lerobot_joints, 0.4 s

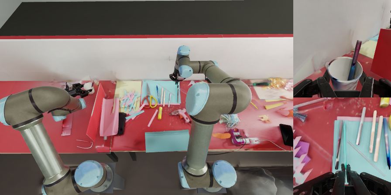R joints 90 -59 89 -119 -91 1, 649 -183 85, -2 0 -100, 1 100 0, 5. L joints 115 -42 106 -191 -150 -129, 622 500 58, 62 -67 -40, -73 -68 0, 67. Camera -86 38 1041, 53 1 -85, 0 -100 -1
{"right_j1.pos": 90.5, "right_j2.pos": -59.4, "right_j3.pos": 89.1, "right_j4.pos": -119.0, "right_j5.pos": -90.6, "right_j6.pos": 1.5, "right_grip.pos": 6, "left_j1.pos": 114.6, "left_j2.pos": -41.5, "left_j3.pos": 106.3, "left_j4.pos": -191.3, "left_j5.pos": -150.4, "left_j6.pos": -129.0, "left_grip.pos": 76}

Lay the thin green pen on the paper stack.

{"right_j1.pos": 90.3, "right_j2.pos": -56.5, "right_j3.pos": 88.3, "right_j4.pos": -121.2, "right_j5.pos": -90.7, "right_j6.pos": 1.4, "right_grip.pos": 0, "left_j1.pos": 114.6, "left_j2.pos": -41.5, "left_j3.pos": 106.3, "left_j4.pos": -191.3, "left_j5.pos": -150.4, "left_j6.pos": -129.0, "left_grip.pos": 31}
